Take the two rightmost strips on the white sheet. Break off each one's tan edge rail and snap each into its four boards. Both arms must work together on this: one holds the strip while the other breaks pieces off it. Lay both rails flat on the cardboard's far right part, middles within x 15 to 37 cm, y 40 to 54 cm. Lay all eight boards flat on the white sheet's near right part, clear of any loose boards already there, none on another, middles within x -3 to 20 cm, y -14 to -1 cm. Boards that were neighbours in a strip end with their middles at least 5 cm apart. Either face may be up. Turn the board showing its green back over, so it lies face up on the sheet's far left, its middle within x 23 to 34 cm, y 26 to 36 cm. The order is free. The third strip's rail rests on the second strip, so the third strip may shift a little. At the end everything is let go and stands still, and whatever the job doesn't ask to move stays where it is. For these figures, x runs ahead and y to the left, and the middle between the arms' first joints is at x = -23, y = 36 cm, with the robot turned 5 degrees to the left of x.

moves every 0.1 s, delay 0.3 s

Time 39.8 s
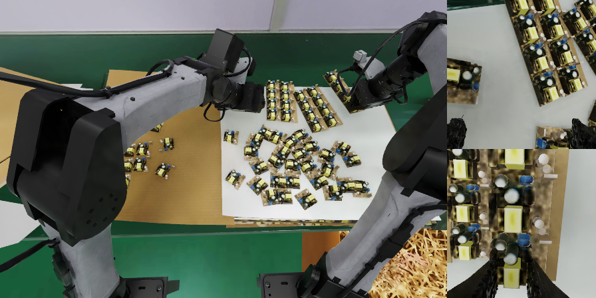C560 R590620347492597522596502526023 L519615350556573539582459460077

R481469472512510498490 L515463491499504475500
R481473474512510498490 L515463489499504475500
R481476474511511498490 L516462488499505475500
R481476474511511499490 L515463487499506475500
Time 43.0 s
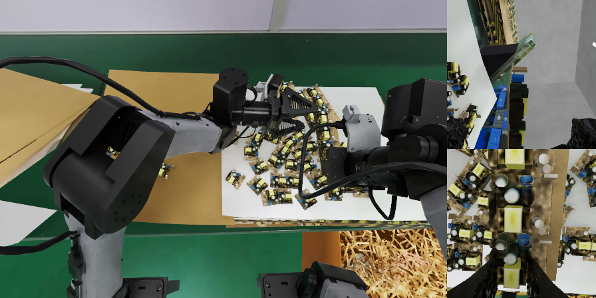C560 R556606297497592540600504498023 L547599325600503495503401485077

R508493497502505497490 L502497499503501498500
R508493497502504497490 L502497499503501498500
R507493498502504497490 L503497498503501498500
R507493498502504497490 L503497498503501498500
R507493498502504496490 L502497498503501498500
R508493498502504497490 L502497498503501498500
R508493498502505497490 L502497498503501498500
R508493498502504497490 L502497498503501498500
R507493498502504497490 L503497498503501498500
R507493498502504497490 L502497498503501498500
R507493498502504497490 L502497499503501498500
R508493498502504496490 L502498499502501498500
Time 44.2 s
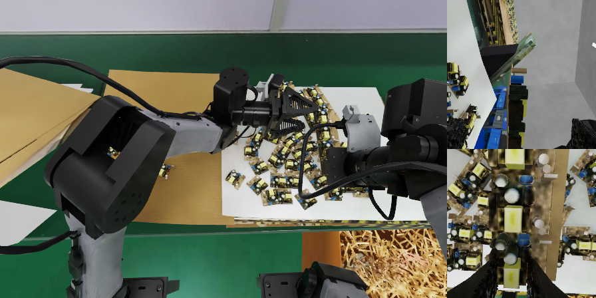C560 R555606297497592540600504498023 L548599325600503496503401485077

R508493498502504497490 L501498499
R508493497502505497490 L501498499
R508493498502504496490 L501497499
R507493498502504497490 L501497499
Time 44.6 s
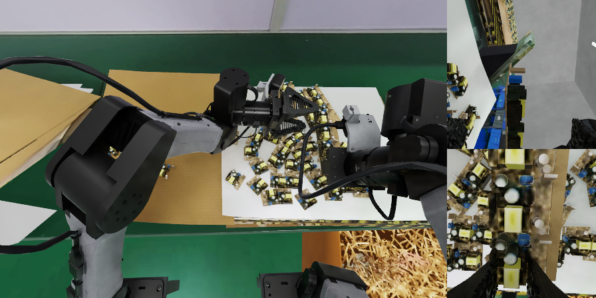C560 R555606297497592540600504498023 L548599325600503495502401485077

R508493498502504497490 L501498499
R508493498502504497490 L501498499
R507493498502504497490 L501498499
R507493498502504497490 L501498499
R507493498502504497490 L501498499
R507493498502504496490 L501498499
R507493498502504496490 L501498499
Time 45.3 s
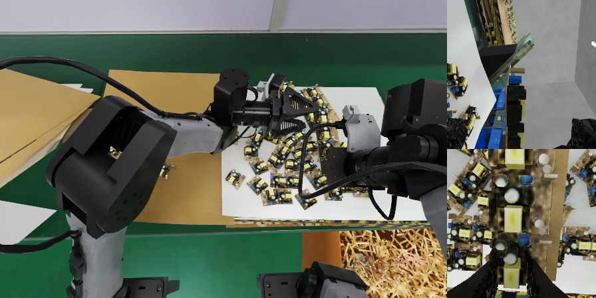C560 R555606297497592540600504498023 L548599325600503495502401484077

R508493498502504497490 L501498499
R507493498502504497490
R507493498502504497490
R507493498502504497490
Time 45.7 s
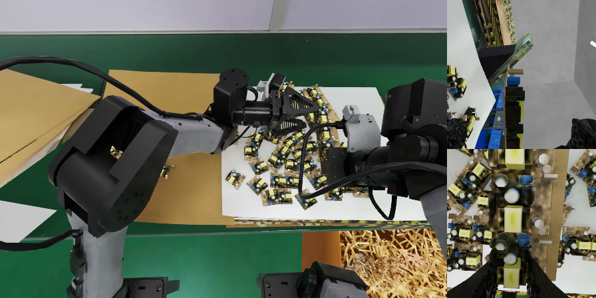C560 R555606297497592540600504498023 L548599325600501495501401483077

R508493498502505497490
R508493498502504497490
R508493498502504496490
R507493498502504496490
R507493498502504497490
R508493498502504497490
R508493498502504497490
R508493498502504497490
R507493498502504497490
R507493498502504497490
R507493498502504497490
R507493498502504497490
R507493498502504497490
R506493498502504497490
R506493498502504497490 L507501500
R506493498502504497490 L512501500
R506493498502504497490 L516502500
R506493498502504497490 L514503500
R506493499503504498490 L511504502
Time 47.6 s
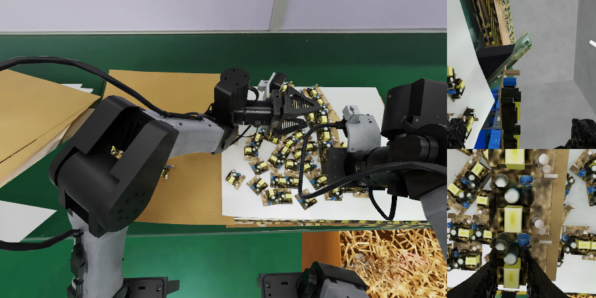C560 R556606296497592540600504498023 L549598325600501495500402483077

R506493499503503498490 L509505504498497501500
R505493499503503498490 L509505505498497502500
R505493499503503497490 L510505505498497502500
R505493499503503497490 L510505505498497502500
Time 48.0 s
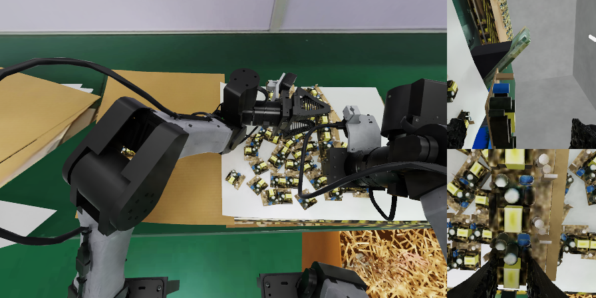C560 R556606296498592539600503498023 L554598324600500492499402481077

R505493499503503497490 L507506504498497502500
R506493499503503498490 L504508504497497502500
R505493499503503498490 L501508504497497502500
R505493499503503498490 L501507505497497502500
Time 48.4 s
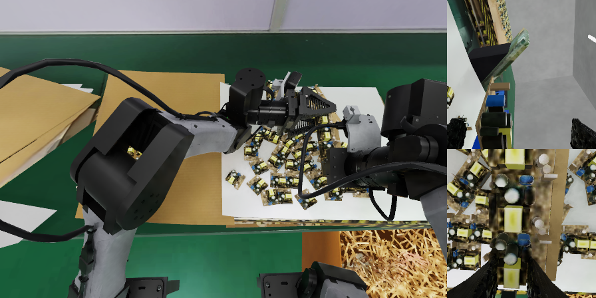C560 R556606296498592539600503498023 L556597324600499493498402480077

R505493499502503497490 L501507504497498502500
R505493499502503497490 L501506504497498502500
R505493499503503497490 L501506504497498502500
R505493499503503498490 L500505503498498502500
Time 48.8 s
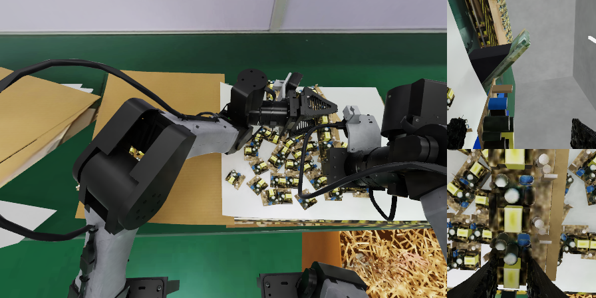C560 R556606296498592540600503498023 L557597324600500493498402481077

R505493499503503498490 L500505504498498502500
R506493499503503498490 L500505503498498502500
R505493499502503497490 L500505504498498502500
R505493499502503497490 L500506503498498502500
R505493499503503497490 L500505503498498502500
R505493499503503498490 L500505503498498502500
R505493499503503498490 L500505504498498502500
R505493499503503498490 L500505504498498502500
R505493499502503497490 L501505503498498502500
R505493499502503497490 L500505504498498502500
R506493499503503497490 L500505503498498502500
R505493499503503498490 L500505503498498502500
R505493499503503498490 L500505504498498502500
R505493499503503498490 L500505503498498502500
R505493499502503497490 L500505503498498502500
R505493499502503497490 L500505503498498502500
R506493499503503497490 L500505504498498502500
R505493499503503498490 L500506503498498502500
R505493499503503498490 L500505503498498502500
R505493499503503498490 L500504503498498502500
R505493499502503497490 L500504503498498502500
R505493499502503497490 L500504503
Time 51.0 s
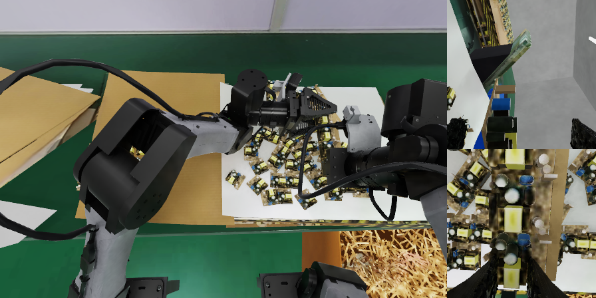C560 R556606296498592540600503498023 L557598324600500493499402481077

R506493499503503497490 L500503503
R505493499503503498490 L500503502
R505493499503503498490 L500503503
R505493499503503498490 L500503502
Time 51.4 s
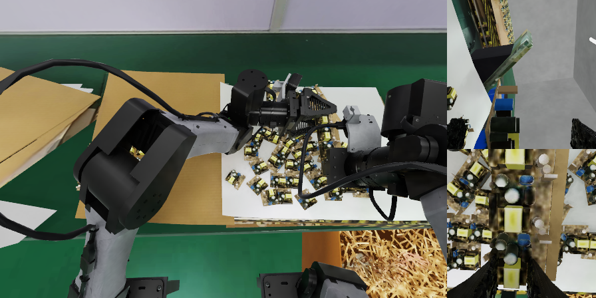C560 R556606296498592540600503498023 L557598325600500494499402482077

R505493499502503497490 L500503502
R505493499502503497490 L500503502499499501460
R505493499502503497490 L500503502499499501460
R505493499503503498490 L500503502499499501460
R505493499503503498490 L500503502499499501462
R505493499503503498490 L500503502499499501473
R505494499502503498490 L500499501499499500484
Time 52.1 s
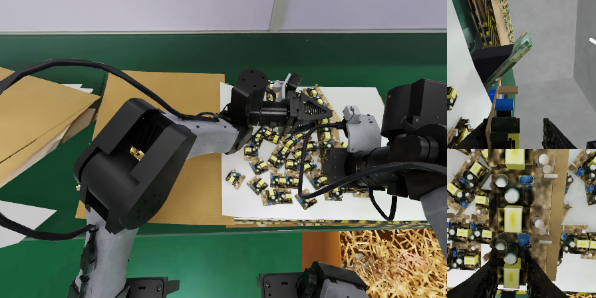C560 R556606296498592539600503498023 L557598325600501494499402482033

R505494499502503498490 L500498501500499500485
R504494499502503498490 L500498501500499500485
R504494499502503498490 L500498501
R504494499502503498490 L500498501
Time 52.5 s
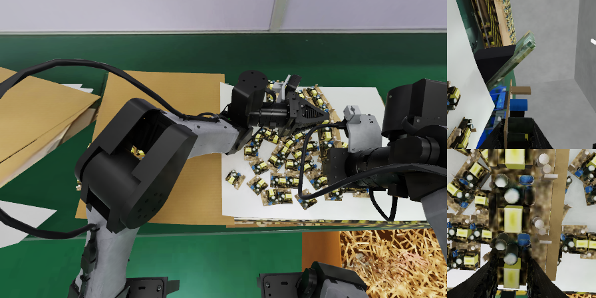C560 R556605296499592540600503497023 L557600325600501494500401483016

R504494499502503498490 L500498501
R504494499502503498490 L500498501
R504495499502503498490 L500498501
R505495499502503498490 L500498501
R504495497507503498490 L500498501
R504497496513503498490 L500498501
R503498493520503498490 L499498501
R503499492523502498490 L499498502
R502493490523501498490 L498498504
R501486491523500498490 L497498505
R507469498517499498490 L497497502
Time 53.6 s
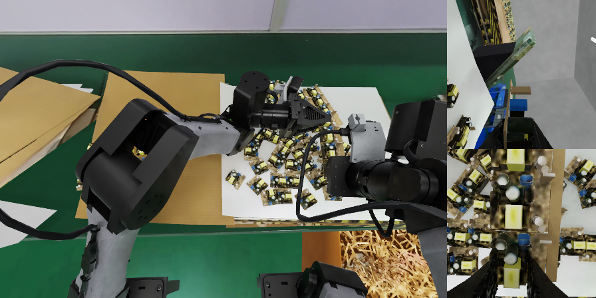C560 R557606294501585552600502495023 L558600323600502493500401483016

R513460502509498499490 L497497500
R512463505503497499490 L497497500
R516475513498496500490 L497496500
R520489519495496500490 L497497499
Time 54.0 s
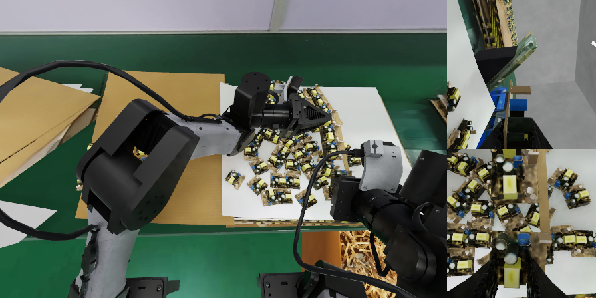C560 R558603289505575566600501491023 L558600324600502495501401483016

R527496525493498501490 L497496499
R521494520497498499490 L497496499
R524491522499499498490 L497496499
R529487526500500496490 L497496499
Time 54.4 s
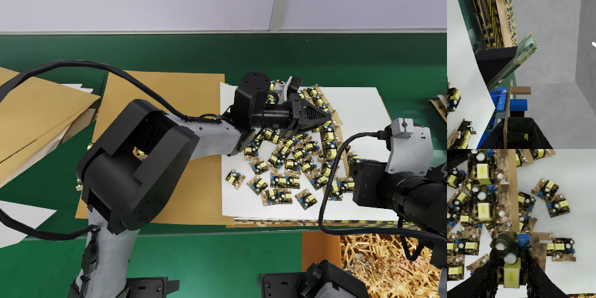C560 R564597292506577564599501490023 L558600325600502496501401484016

R537486533498501496490 L497496499
R530488527500501496490 L497496499
R532494524498502495490 L497496499
R535494523498502494490 L497497500
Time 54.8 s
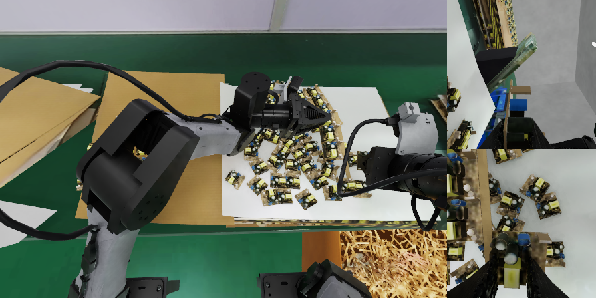C560 R572599298503584554599504489023 L558600325600502496501401484016

R543496529496503494490 L498497499
R535498522497503495490 L498497499
R534502521496503495490 L499497498
R535503522496503495490 L499497498
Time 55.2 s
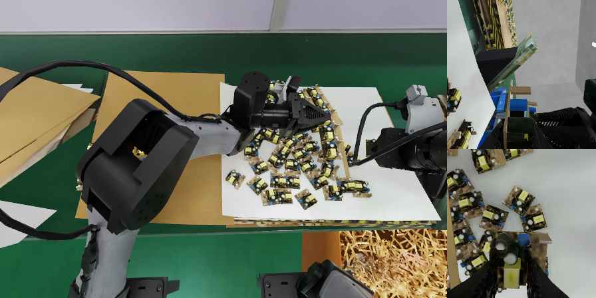C560 R580601306502588548599505487023 L558600325600502496502401484016

R542506527494503495490 L499497498
R534505519495503495490 L499497498
R533507518495503495490 L499497498
R535507519495503495490 L499497498
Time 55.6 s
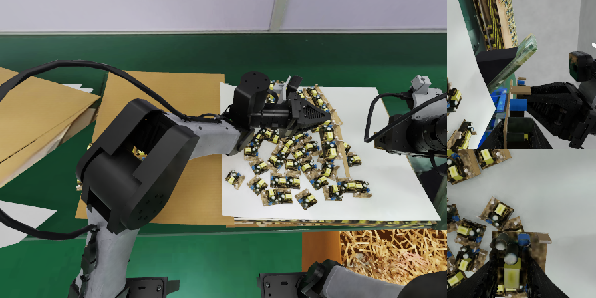C560 R589604313503591542599504485023 L558600325600502496502401484016

R541511525493503496490 L499497498
R532510517494503497490 L499497499
R530512514493503497490 L499497499
R529512512492503497490 L499497499
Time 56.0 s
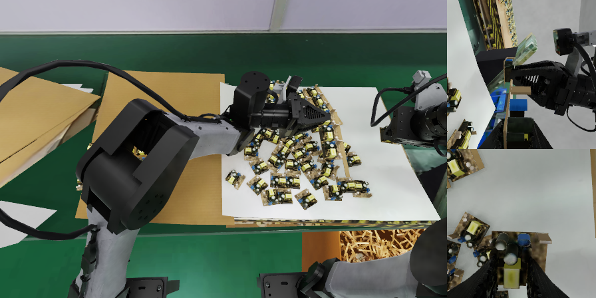C560 R598608319505593536598502482023 L558600325600502496501401484016

R533513516492503497490 L500497499
R528515511492503498490 L500497499
R521516505493503499490 L500497499
R516514502495503499490 L500497499
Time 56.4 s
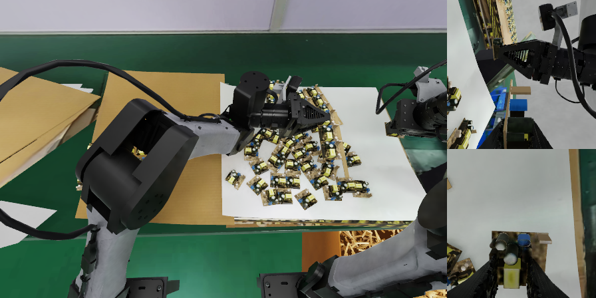C560 R606613327507595530598499480023 L558600325600502495501401484016

R514512502496502499490 L500497499
R513511503497502499490 L500497499
R513509503498502499490 L500497499
R512508502498502499490 L500497500
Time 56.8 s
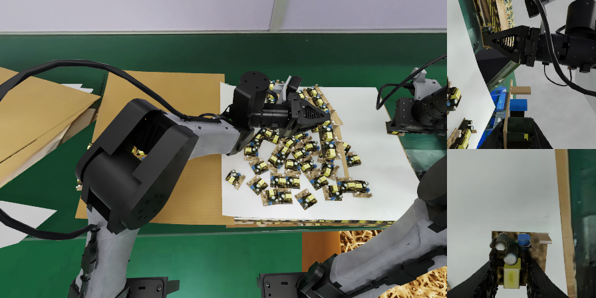C560 R611618330507596526598498479023 L558600325600502495501401484016

R513508503498502498490 L500497500
R514507504499502498490 L500497500
R514508505499502498490 L500497500
R513505504500502497490 L500497500
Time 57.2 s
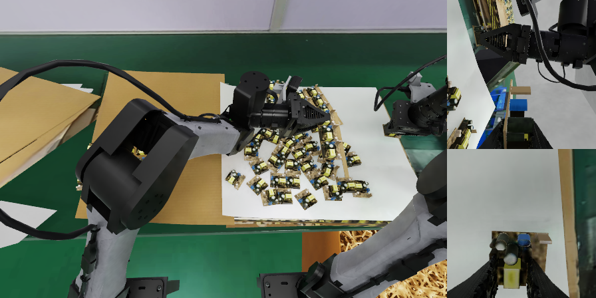C560 R612621331506597524598499479023 L558600325600502495501401484016

R513502504500502497490 L500497500
R513500503500502497490 L500497500
R512500503500502497490 L500497500
R511501502500502497490 L500497500
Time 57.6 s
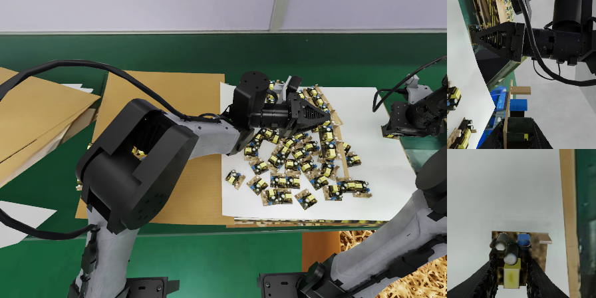C560 R612624331506597523598499479023 L558600325600502495501401484016

R511501502 L500497500
R510501502 L500498500
R510501501 L500497500
R510501501 L500498500
